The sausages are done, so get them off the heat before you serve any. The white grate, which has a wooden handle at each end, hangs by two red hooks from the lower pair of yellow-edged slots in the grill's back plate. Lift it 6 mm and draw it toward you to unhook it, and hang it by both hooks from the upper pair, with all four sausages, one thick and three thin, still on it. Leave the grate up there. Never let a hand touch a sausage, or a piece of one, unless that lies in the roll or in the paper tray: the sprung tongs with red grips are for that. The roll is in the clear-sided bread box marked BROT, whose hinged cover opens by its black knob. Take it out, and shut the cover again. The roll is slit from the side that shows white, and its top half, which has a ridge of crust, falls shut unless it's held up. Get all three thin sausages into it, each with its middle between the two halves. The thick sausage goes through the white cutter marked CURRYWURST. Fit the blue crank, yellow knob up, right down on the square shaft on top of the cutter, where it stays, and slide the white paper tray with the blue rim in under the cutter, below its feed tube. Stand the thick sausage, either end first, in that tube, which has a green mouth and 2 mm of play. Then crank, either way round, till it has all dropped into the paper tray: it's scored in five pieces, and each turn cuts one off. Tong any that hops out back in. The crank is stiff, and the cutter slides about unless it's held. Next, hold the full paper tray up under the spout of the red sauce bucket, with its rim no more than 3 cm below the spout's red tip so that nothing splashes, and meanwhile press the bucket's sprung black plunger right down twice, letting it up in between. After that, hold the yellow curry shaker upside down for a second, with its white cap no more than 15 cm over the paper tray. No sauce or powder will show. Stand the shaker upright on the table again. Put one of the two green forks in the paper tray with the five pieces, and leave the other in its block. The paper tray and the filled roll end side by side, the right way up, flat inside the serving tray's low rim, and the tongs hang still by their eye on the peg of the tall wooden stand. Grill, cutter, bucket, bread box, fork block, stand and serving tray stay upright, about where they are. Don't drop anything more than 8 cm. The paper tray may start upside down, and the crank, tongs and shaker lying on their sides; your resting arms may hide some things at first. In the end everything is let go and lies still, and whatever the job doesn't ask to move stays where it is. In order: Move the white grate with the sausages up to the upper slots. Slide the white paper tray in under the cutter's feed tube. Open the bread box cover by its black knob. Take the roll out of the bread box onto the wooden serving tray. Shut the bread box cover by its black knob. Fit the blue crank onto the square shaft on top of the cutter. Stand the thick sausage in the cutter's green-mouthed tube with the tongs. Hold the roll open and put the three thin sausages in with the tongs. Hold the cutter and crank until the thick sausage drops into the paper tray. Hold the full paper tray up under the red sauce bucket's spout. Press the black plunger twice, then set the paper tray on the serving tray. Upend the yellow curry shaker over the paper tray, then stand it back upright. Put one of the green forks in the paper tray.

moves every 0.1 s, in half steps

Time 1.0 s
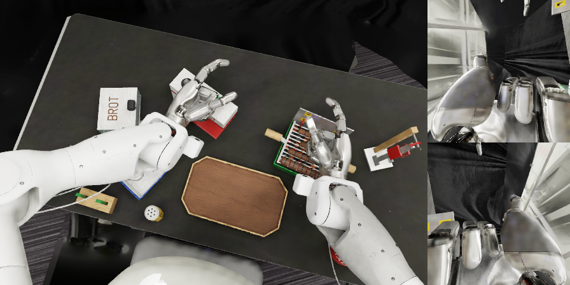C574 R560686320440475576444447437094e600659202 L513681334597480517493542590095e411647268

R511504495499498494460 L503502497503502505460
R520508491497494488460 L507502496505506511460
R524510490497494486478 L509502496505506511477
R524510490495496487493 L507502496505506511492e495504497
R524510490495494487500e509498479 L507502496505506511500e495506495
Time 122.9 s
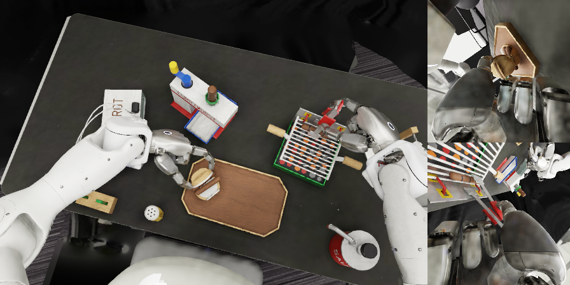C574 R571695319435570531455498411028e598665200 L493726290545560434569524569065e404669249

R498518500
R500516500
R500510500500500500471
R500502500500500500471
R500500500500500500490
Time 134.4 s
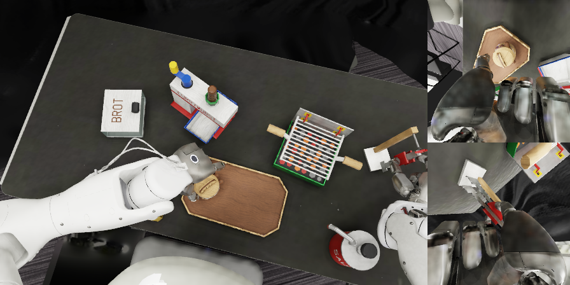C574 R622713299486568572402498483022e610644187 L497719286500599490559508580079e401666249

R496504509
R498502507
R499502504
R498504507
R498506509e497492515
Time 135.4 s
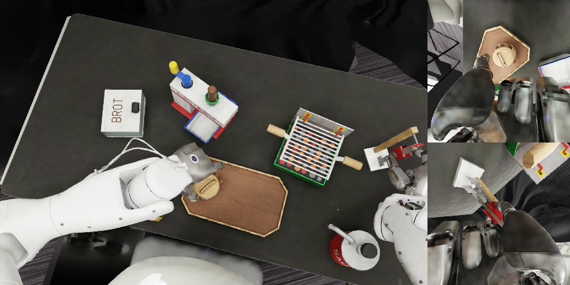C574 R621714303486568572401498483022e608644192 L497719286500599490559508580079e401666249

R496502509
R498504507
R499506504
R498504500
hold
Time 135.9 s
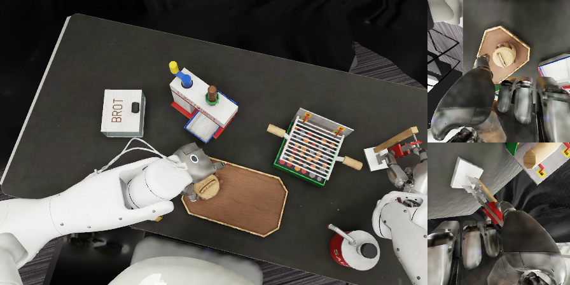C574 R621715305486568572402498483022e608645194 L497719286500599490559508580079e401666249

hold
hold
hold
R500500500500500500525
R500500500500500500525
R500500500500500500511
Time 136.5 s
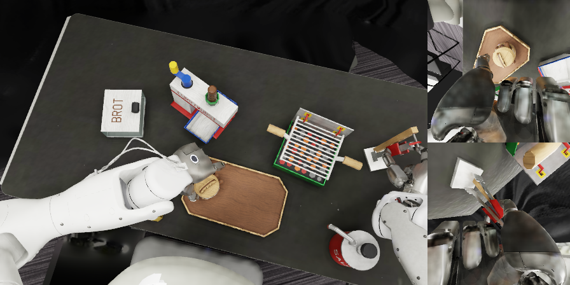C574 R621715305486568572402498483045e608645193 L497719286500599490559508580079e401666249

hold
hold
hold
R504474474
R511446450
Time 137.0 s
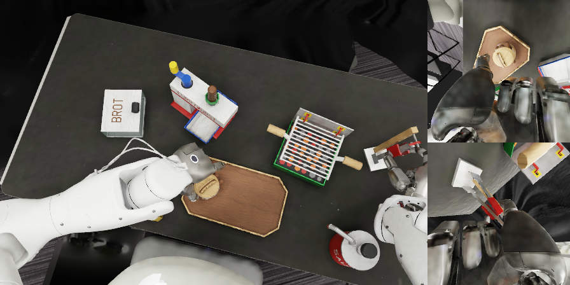C574 R620713302485568572402497482045e609643191 L497719286500599490559508580079e401666249

R513464468
R504492493
hold
hold
hold
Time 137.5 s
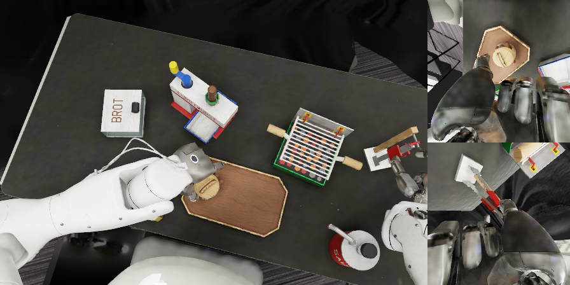C574 R622708298486568572401497483045e611641186 L497719286500599490559508580079e401666249

hold
hold
hold
hold
hold
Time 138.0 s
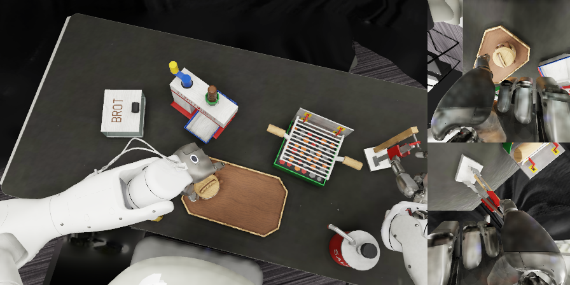C574 R622708298486568572401498483045e611641186 L497719286500599490559508580079e401666249

hold
L491466529
L483432560502500501500
L482422570
L483422566502502500500
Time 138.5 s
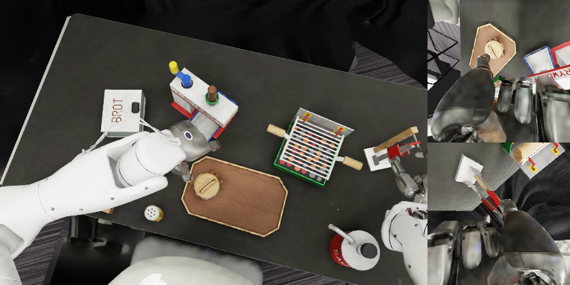C574 R622708298486568572401498483045e611641186 L494707296500600491559508580079e400661253

L483422566e494444534
L481422568504500499500e496440534
L482420570
L483424566504500501500
L483422566
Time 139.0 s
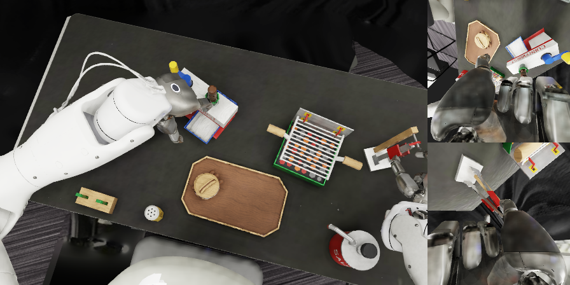C574 R622708298486568572401498483045e611641186 L488684316500600494560505580079e401647262

L483422566e507438527
L490456537e502454516
L498486511
hold
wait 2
L502502508501502498500e500500500
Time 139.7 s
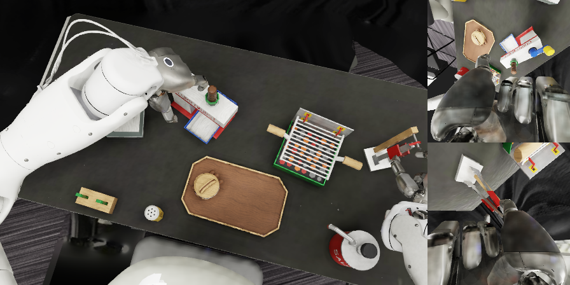C574 R622708298486568572401498483045e611641186 L487676323500600495560505580080e402640265

L502510533501500496500e510502506
L498520562501496494500e522502513
L497530581502496493500e531502517
L488538589505500497500e536502520
L480542587e540502519
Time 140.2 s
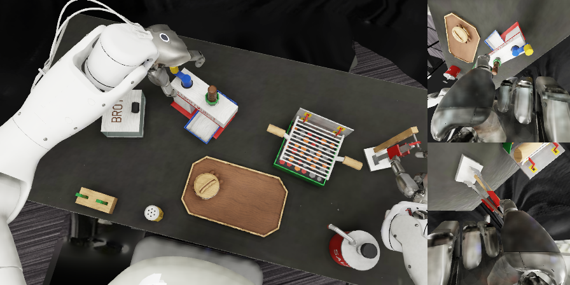C574 R622708298486568572401498483045e611641186 L485683341504600497558500581080e408641269

L473542576505502503500e540500519
L471538560505504505500e534500514
L473528543503506505500e528500512
L483516525501504504500e518498508
L496506509e507498502
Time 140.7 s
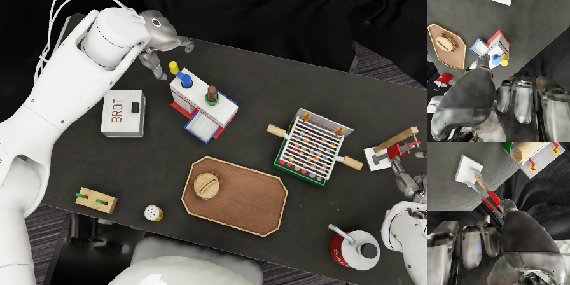C574 R622708298486568572401498483045e611641186 L478692355500600500561500580080e416641272

hold
hold
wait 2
R500468500
R500436500
R504428499
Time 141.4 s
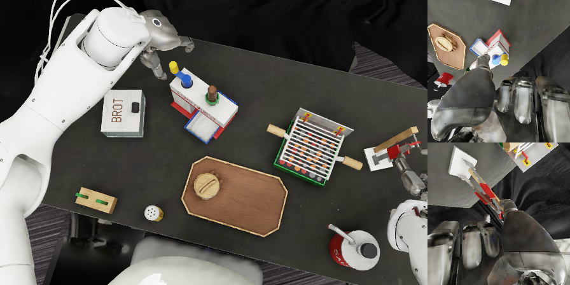C574 R622700298486568572402498483045e611638183 L478692356500600500561500579080e416640272

R504428499
R502428500500500500537
R500428500500500500537
R502460500502500500517e501476494
R502490500e500486502
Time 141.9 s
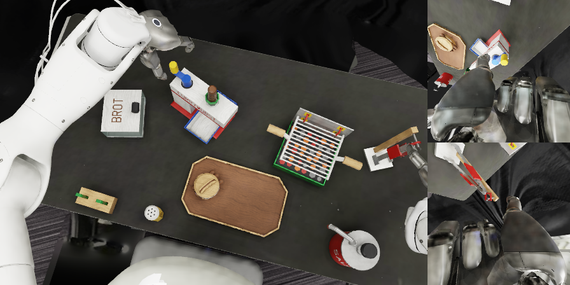C574 R622685298486568572402498483081e612632178 L478692356500600500561500579080e416640272

hold
hold
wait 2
R490502509500498500500e500500508
R462508530499490496500e497500532
R425518557498478492500e492502560
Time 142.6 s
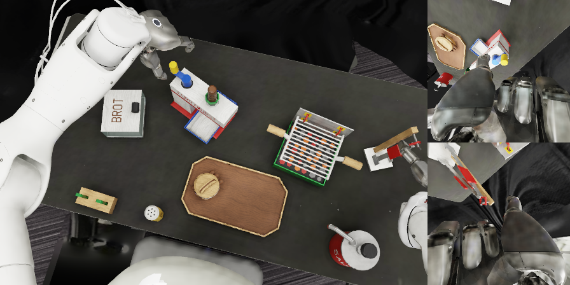C574 R616686303483568571403500477082e611632184 L478692356500600500561500579080e416640272

R385530577498470492500e483508582
R343542585498464492500e472516599
R309550585499458494500e458526609
R281554575500454498500e446538610
R263556557500454502500e434546602
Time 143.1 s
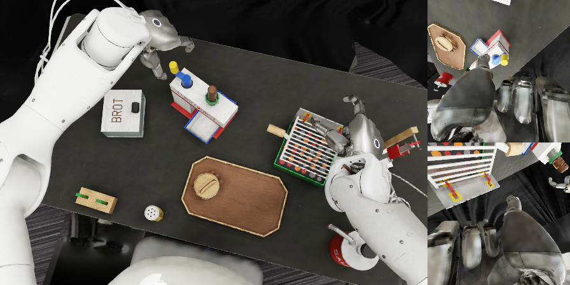C574 R574697323464570562416504446082e602638208 L478692356500600500561500579080e416640272

R260552535501456506500e425550590
R273542515502460510500e425550574
R305532500503468512500e431546556
R350520493502478510500e443534538
R414510494501488504500e466520521
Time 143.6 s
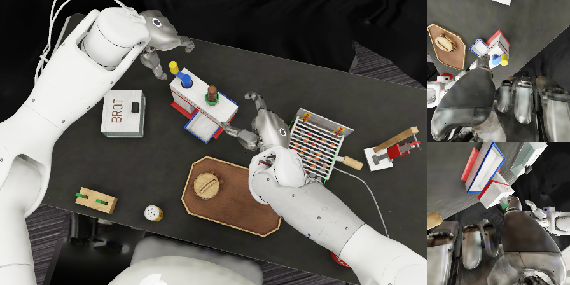C574 R517707327440564547438500421082e584650227 L478692356500600500561500579080e416640272

R468502497e489508507
R496500499
hold
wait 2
R497508503
R495516505
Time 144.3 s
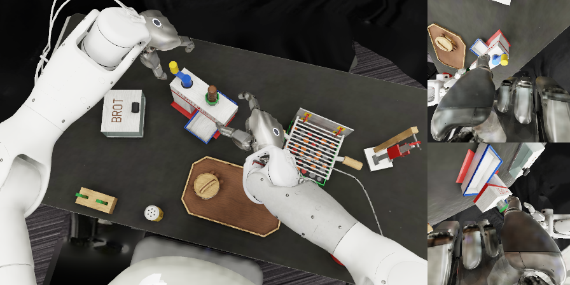C574 R515708327440564547439500421082e582651228 L478692356500600500561500579080e416640272

R493516504
R493512504
R493512504e488492511
R493512504e486490512
R495508505
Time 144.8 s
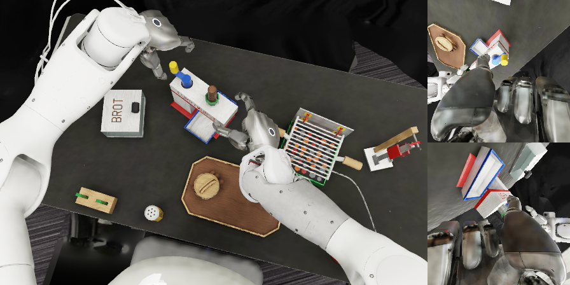C574 R513712328439565547439500421082e579652230 L478692356500600500561500579080e416640272

R497508505
R497508503
R494508501
R494508501
R497506503e490492509
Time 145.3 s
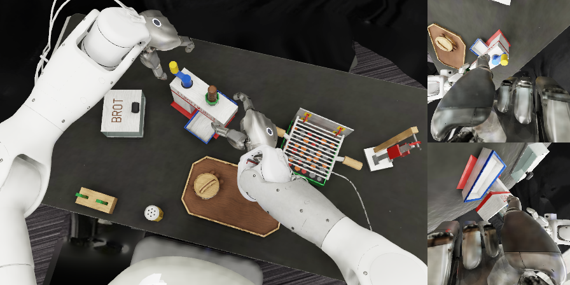C574 R512714329439565546439500421082e577653231 L478692356500600500561500579080e416640272

R497506503e490492509
R497506505
R497508503
R494508501
R495508503
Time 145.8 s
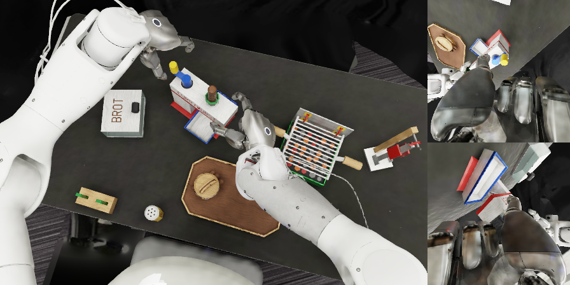C574 R511716330440565547439500421082e575653232 L478692356500600500561500579080e416640272

R497506503
R498504500500500502462
R500502500500500502462
R500500500500500500487e497492505
R500500500500500500489e497490505
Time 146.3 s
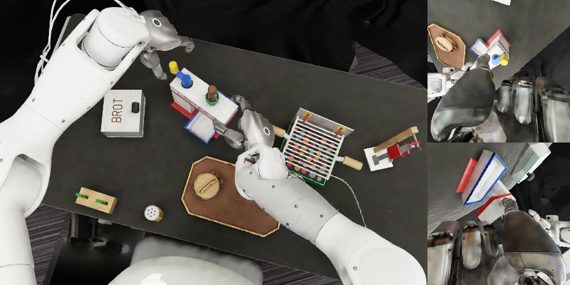C574 R510717330439564547439500421060e574653232 L478692356500600500561500579080e416640272

R500500500500500500489
R500500500500500500489
hold
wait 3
L505510497500500500463
L509520494500500500463
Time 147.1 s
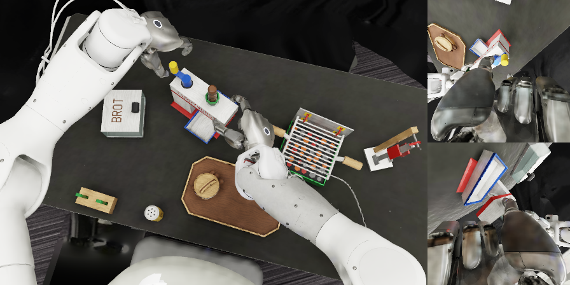C574 R510717330439564547439500421060e574653233 L478693355500600500561500579051e416641272

L509518496500500500488
L504520499e500490502
L500526500e500490502
L497526503
L500518500
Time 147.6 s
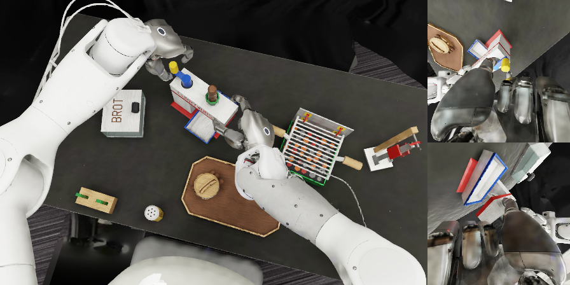C574 R510717330439564547439500421060e574653233 L479699355500600500561500579043e417641273

L500506498500500502460
L500500500500500502460
L498502500500500500489
L498500500500500500489
L498500500500500500489
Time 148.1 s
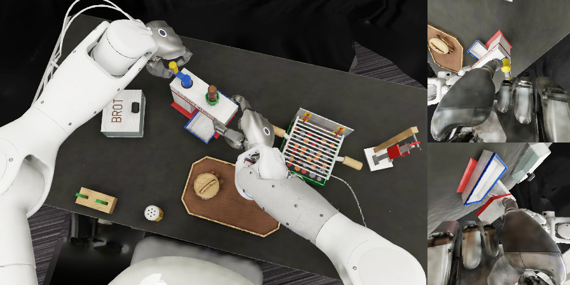C574 R510717330439564547439500421060e574653233 L480700355500600500561500579015e417641272

L495502489
L491502478
L488502474
L490504482
L495504481
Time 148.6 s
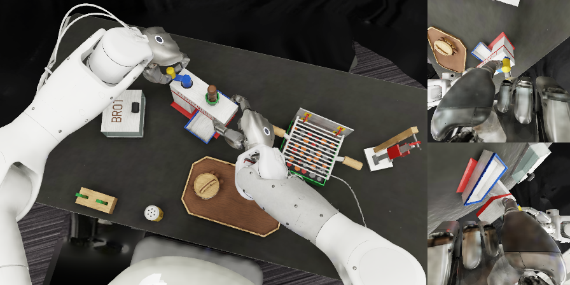C574 R510717330439564547439500421060e574653233 L478699350501600501561499579014e412641270

L500504473
L501504471
L501504479e486492495
L506504484500498500495e491492498
L513496485
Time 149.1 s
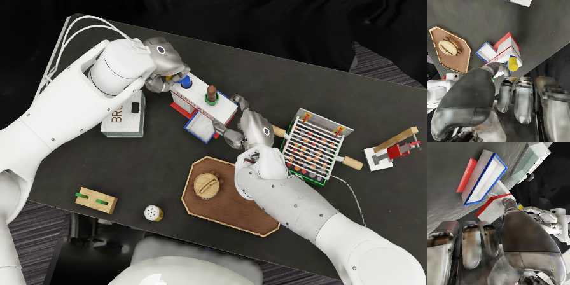C574 R510717330439564546439500421060e574653233 L479700345501600500561499579000e408641269

L515500478
L500500500
L500500500
L504498493
L501500498
